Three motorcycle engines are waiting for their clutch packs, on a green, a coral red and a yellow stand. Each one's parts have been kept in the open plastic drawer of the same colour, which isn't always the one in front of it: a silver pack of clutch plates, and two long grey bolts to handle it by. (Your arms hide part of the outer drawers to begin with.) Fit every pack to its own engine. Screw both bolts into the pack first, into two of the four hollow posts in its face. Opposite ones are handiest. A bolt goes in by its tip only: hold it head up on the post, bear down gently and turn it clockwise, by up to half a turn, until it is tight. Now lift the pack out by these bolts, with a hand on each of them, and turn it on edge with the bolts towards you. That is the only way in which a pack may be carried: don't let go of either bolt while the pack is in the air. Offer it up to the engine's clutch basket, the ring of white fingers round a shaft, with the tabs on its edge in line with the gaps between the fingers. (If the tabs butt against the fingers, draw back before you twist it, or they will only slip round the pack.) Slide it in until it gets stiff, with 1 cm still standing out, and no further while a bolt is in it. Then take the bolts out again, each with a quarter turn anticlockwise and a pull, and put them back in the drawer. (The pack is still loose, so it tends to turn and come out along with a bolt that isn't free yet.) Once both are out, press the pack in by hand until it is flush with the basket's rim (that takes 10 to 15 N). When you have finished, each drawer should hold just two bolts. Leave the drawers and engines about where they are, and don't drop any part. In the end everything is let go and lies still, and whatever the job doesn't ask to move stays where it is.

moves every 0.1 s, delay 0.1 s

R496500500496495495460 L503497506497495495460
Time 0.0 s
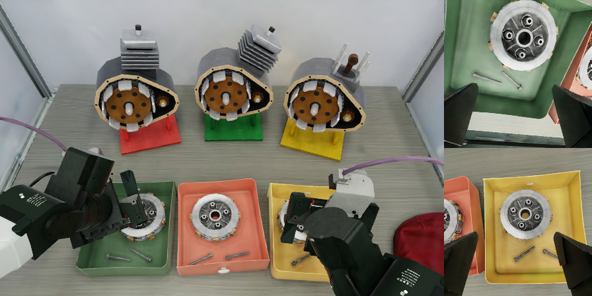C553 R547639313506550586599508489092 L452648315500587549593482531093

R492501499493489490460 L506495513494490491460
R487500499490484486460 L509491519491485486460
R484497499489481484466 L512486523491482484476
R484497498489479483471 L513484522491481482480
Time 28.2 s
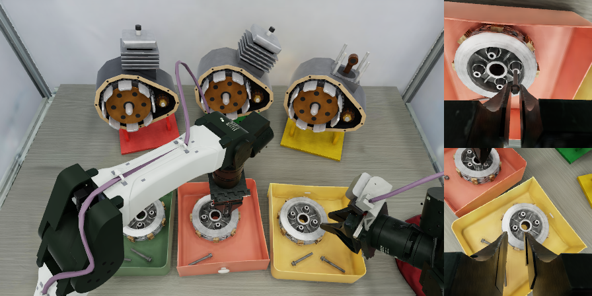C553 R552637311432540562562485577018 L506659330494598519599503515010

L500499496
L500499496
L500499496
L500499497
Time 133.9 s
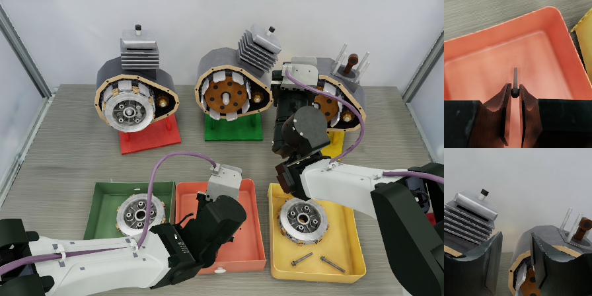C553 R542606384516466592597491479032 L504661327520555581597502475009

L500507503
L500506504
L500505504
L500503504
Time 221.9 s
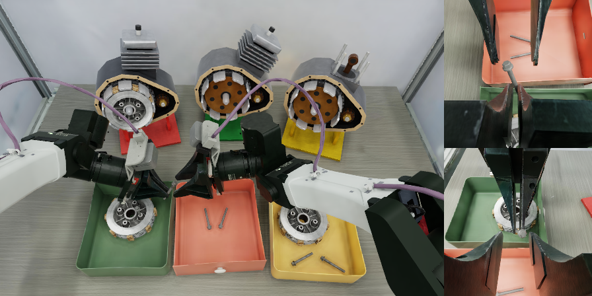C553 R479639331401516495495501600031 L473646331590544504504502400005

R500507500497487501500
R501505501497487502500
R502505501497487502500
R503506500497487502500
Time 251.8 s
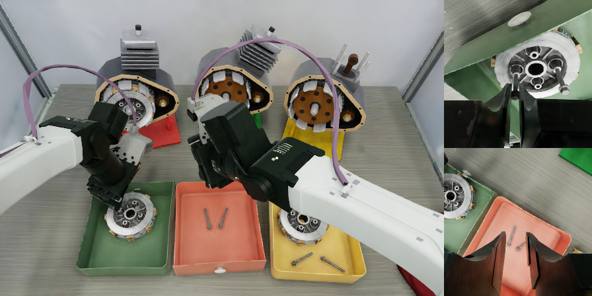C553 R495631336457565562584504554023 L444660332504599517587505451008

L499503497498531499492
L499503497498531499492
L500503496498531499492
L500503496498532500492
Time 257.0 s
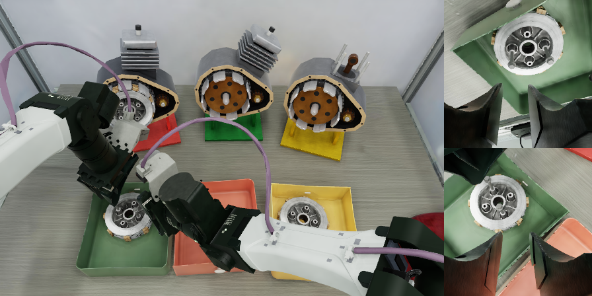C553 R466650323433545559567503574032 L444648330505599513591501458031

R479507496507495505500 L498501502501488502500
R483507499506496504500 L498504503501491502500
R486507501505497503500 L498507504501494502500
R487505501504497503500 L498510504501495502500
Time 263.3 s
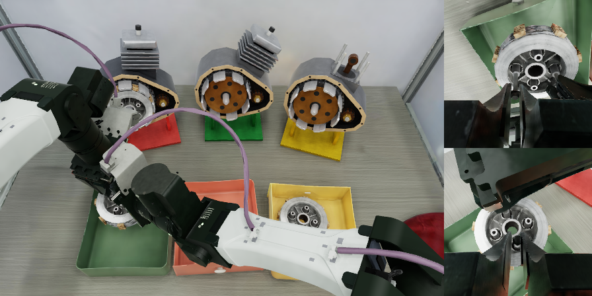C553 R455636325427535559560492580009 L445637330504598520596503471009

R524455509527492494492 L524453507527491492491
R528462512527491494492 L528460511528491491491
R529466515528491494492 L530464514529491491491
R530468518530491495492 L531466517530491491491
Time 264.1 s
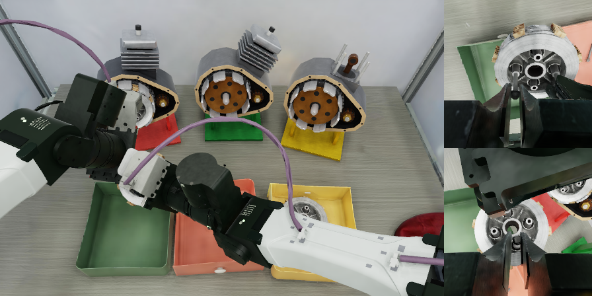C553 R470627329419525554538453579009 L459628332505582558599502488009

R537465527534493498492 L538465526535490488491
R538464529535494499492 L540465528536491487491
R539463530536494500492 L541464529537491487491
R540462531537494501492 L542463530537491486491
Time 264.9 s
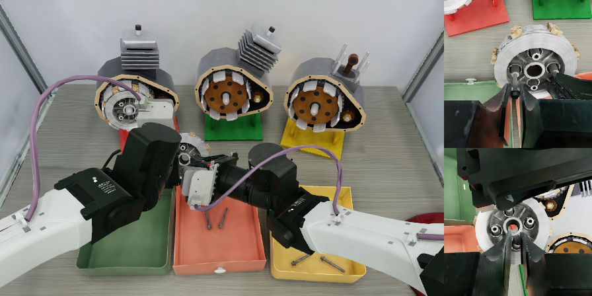C553 R491631341411515544517422561009 L480631342502548588600496500010

R540467535541494500492 L544470535536489483491
R535467535541493501492 L539471535535488484491
R530466532540492502492 L534469532533489484491
R524462525537493503492 L527466526530490485491
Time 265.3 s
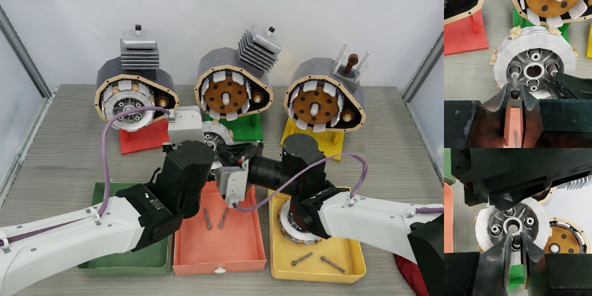C553 R502635349410513541510413548009 L491635350500531595599490503010

R516458522534494503492 L519462523526491486491
R510453520531495504492 L512458521523492487491
R506451520529496505492 L508456521520492487491
R505451519527497505492 L506456520518493487491
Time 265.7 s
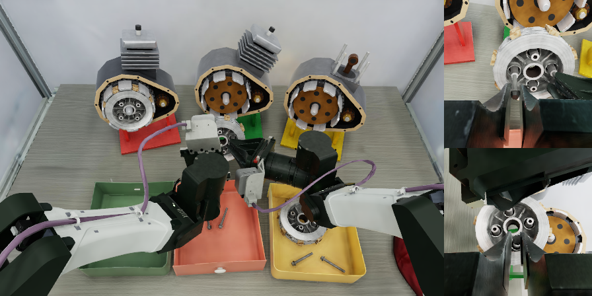C553 R508638355408510538506408538009 L497639356497518598599487505010

R504453517525498505492 L506457518516494487491
R504454515523498504492 L507459515515495488491
R503456515523498504492 L506460515514496488491
R504457514522498504492 L506461515514496488491
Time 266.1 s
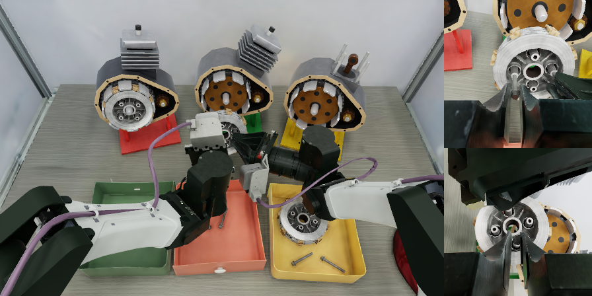C553 R510637359408508537505406534009 L498638359495513599599486507010

R503458514522498504492 L506463515514497488491
R503458511521499504492 L506463512513497488491
R501457508521499504492 L504461509513497488491
R500456506520499504492 L503460507512497488491
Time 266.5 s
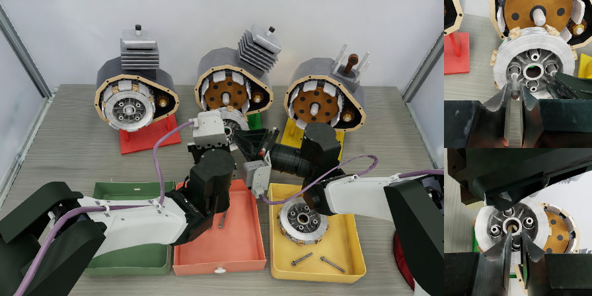C553 R511638361407507537505405532009 L499639361494511599599485508010

R500455506520499504492 L503460507512497489491
R500456506520499504492 L503460507512497489491
R500456506520499504492 L503461507512497489491
R500459505519499504492 L503463506511498489491
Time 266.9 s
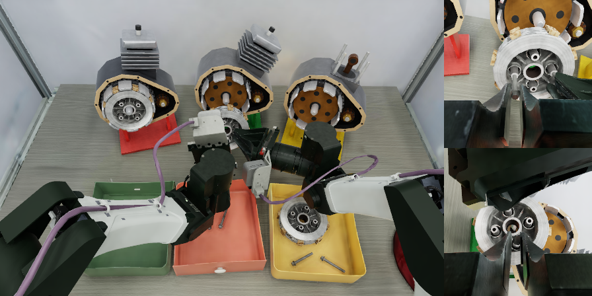C553 R510636361407506536505405530009 L499637362493510599598484508010

R500466503516500504492 L503470504509499490491
R500474501512500503492 L504479501507500492491
R500480499508500502492 L503486500504501495491
R499485499506500502492 L503490499503502496491
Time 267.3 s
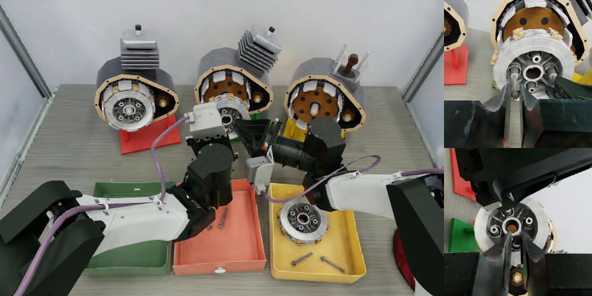C553 R511630363407500536507402519009 L499630363491503600597476510010

R500488499504500501492 L502494499
R499490499503500501492 L502496499
R499492499 L501498498
R499493498 L501499498
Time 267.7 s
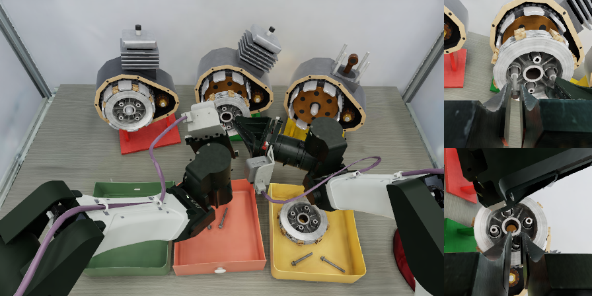C553 R511629363407499536508402516009 L499629364490501600596474510010

R500494499 L501499498
R500495499
R500498500 L501503499
L501506499
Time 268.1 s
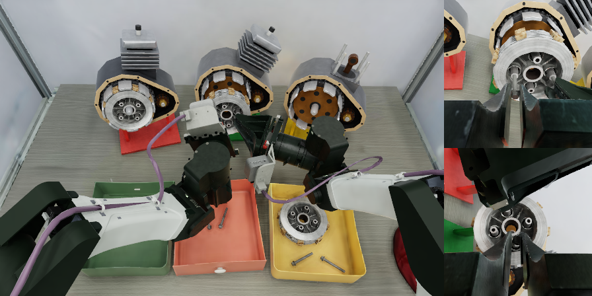C553 R511627363407498536508401515009 L499627363491500600596473509010

R500502500 L501507499
R500502500 L501508499
R500502500 L501507499
R500502500 L501507499498501502491
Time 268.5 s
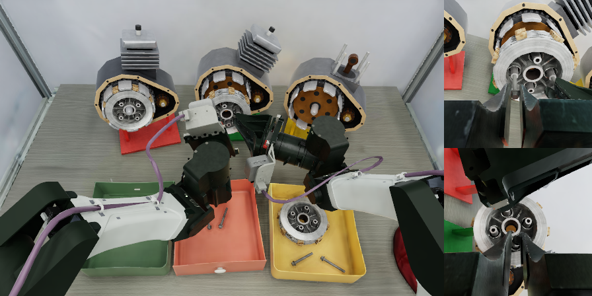C553 R511627363407498536508401515009 L499627363491500600596472509010

R500502500 L501507499498500503491
R500502500 L500507500498500503491
R500502500 L500507500498500503491
R500502500 L500507500498500503491
R499501502499500497492 L500505502498500500491
R497499503500500495492 L500503505499501498491
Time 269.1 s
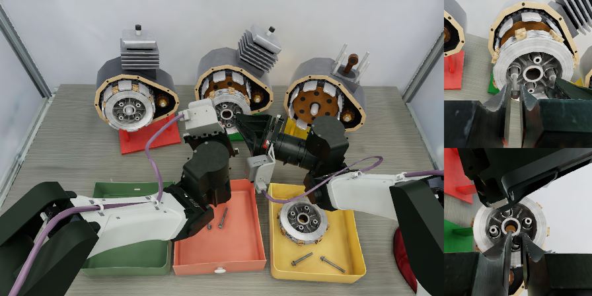C553 R511627363407498536508401515009 L499627363492501600596472508010

R497498506500500494492 L499503508499501496491
R498497508501501494492 L500501509500501495491
R499498509502501495492 L502501509501501496491
R501499509502501497492 L502501510
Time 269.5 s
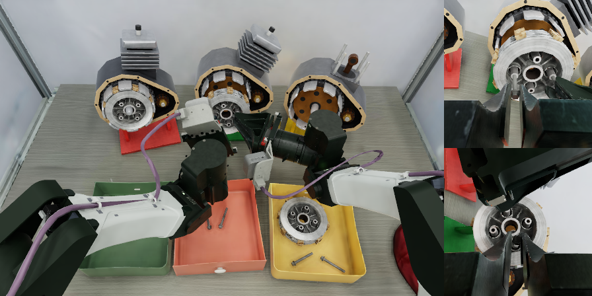C553 R510628365407503536503401516009 L498628365493502600595469507010

R502499508 L502501509
R501499506 L502501508
R500499505 L503501506
R500500504 L503502506
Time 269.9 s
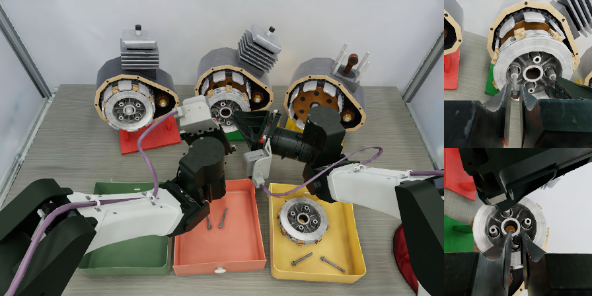C553 R510627365407504536502401516009 L498628366494502600594468507010

R500500504 L504502506
R500500504 L503502505
R500500503 L502501503
R498500501
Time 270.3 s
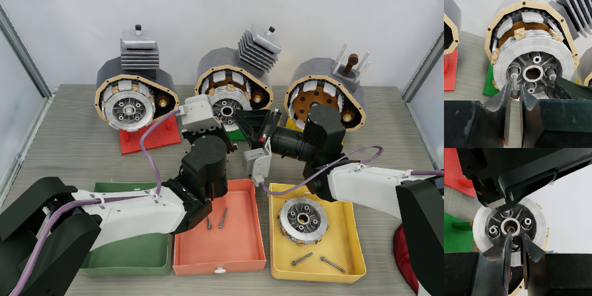C553 R511627366408504538502401516009 L499628367494502600594467507010

hold
L499502500
L498502500
L498503500
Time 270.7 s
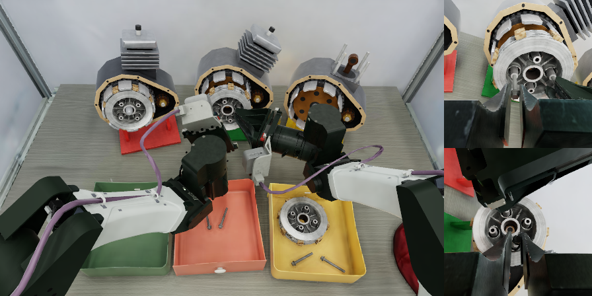C553 R511627367408504538502401515009 L499628367494501600594466506010

L498503500
L499503500
L499502499
hold
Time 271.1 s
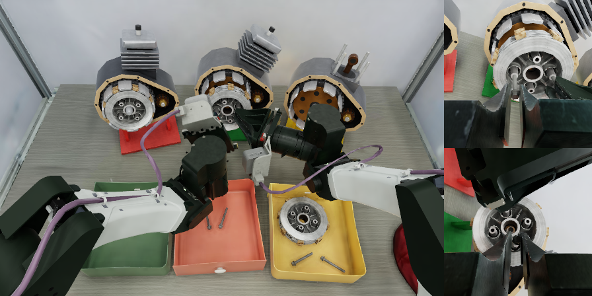C553 R511627367408504538502401515009 L499629367493501600594467507010

hold
hold
R500499501502499500492 L500500499501499501491
R499500502503499501492 L502500499502499501491
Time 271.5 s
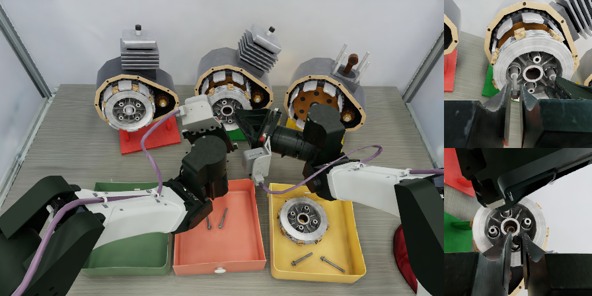C553 R511627367407504538502401515009 L499629367493501600594467507010

R499500502503499500492 L500500501
R499500502 L500501503502499501491
R500499502 L500500503
R500498503 L500499504
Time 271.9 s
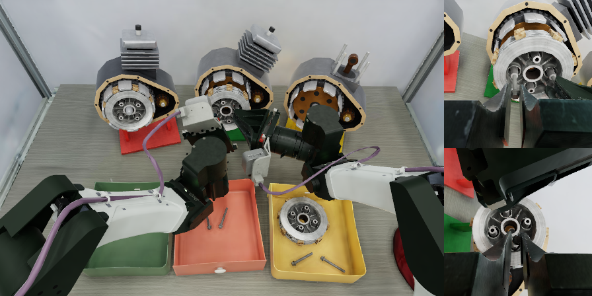C553 R510628367407503537502401514009 L499629368492500600594468508010

R499498503 L500499504
R500499503 L501499505
R500499502 L502500504
L502500503
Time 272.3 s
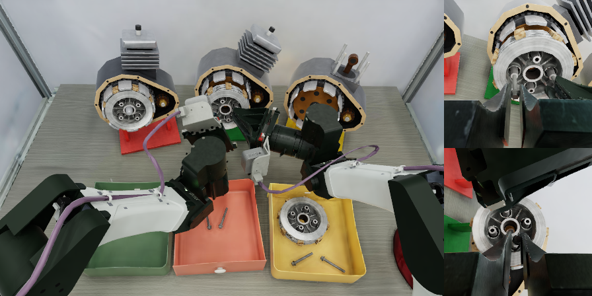C553 R510628368407503536502401513009 L498629369491500600594468508010

L502500502
L501500502
L501500502
L501500502
L502500501
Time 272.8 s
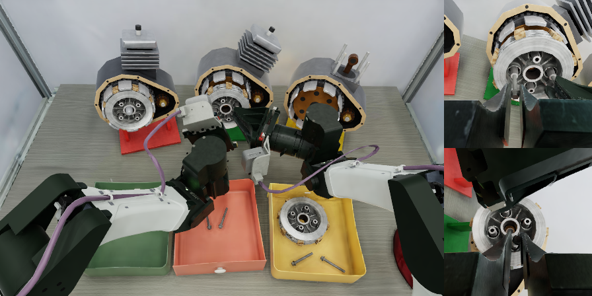C553 R510628368407503537502401512009 L499629369491499600594468508010

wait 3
R501501501 L501501501
R501501502499500501492 L501501502
R500501503 L501502503
R499502504 L501502504
R499502504 L501502504
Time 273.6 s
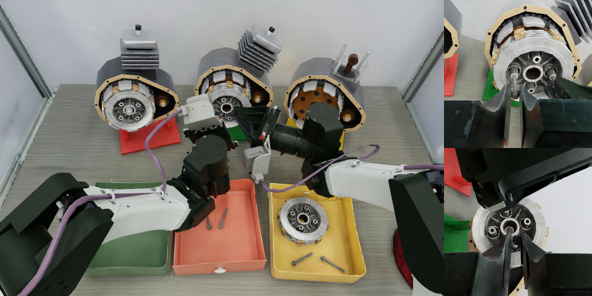C553 R511627369407503537502401512009 L499629369491499600594467508010

R499502505 L501502504
R499502504 L502502504
R499502504 L502502504
R499502503 L502502503
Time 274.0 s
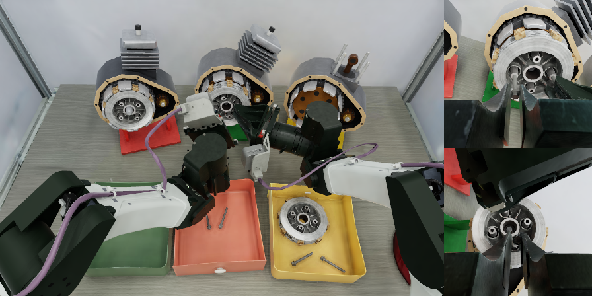C553 R510628371407503537502401511009 L499629371491499600594467508010

R499503503 L501503503
R499502502 L501502502
R499503501 L501502501
R499502500 L501502500
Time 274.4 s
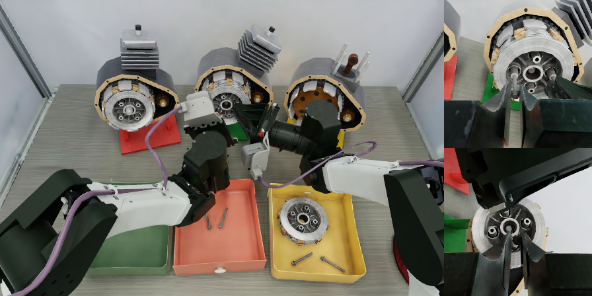C553 R510628372407502537502401511009 L499629372491498600594467508010

R499502499 L501502500
R499502499 L501502500
R499502499 L501502500
R499502499 L500502500
R499502499 L501502500
R499502499 L501502500
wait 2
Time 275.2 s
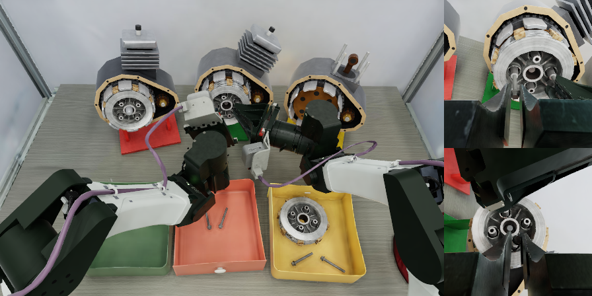C553 R511628372407503537502401512009 L499630372492499600595468507010

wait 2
R500501502 L500501502
R499502505501500500492 L500501505501500501491
R499502508502501500492 L500502508
R499502509 L500502508
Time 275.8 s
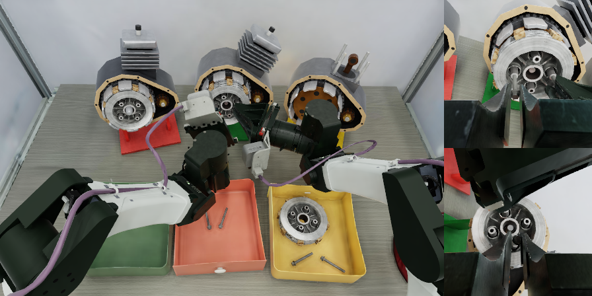C553 R511629372407502537502401512009 L499630373492499600594468508010

R500502509 L500502508
R500502509 L500501508
R501501506 L501501506
R501501504 L501500503
